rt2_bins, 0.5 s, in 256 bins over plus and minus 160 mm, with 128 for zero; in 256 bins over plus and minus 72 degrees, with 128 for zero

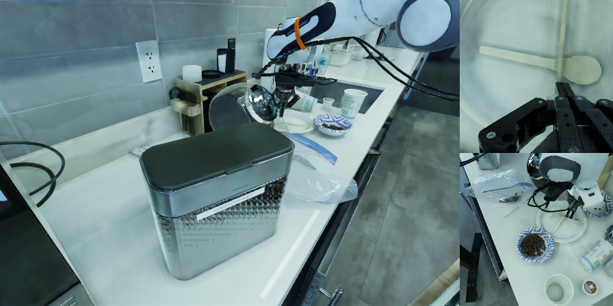R 757 -27 36, 0 -1 -100, 45 89 -1, 4. Camera 86 570 405, 74 -39 -55, -46 -89 2

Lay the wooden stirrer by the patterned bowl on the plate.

0 129 128 128 128 128 128 255
